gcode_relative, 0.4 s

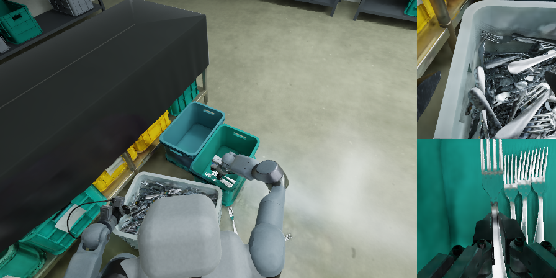R 602 -152 127, 17 19 -97, 79 -62 1, 8. L 413 337 361, 77 -20 -61, -26 -97 -1, 101. Camera -107 -56 1471, 62 -4 -79, -10 -99 -3

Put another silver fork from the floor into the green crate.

T1 G91 G1 X0.4 Y2.0 Z-19.2 A-1.1 B1.9 C0.9 S0.0
